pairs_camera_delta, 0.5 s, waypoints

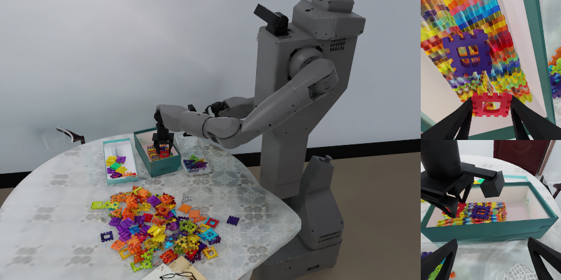R -140 -53 2146, -88 48 -4, -33 -53 78, 89. L -227 59 2075, 1 86 51, 100 -1 1, 47. Camera 1309, 0 -83 -56

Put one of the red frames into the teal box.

L: position x=+1 y=+14 z=+12 rotation rx=-0.1 ry=+0.3 rz=+0.2 grip=-11
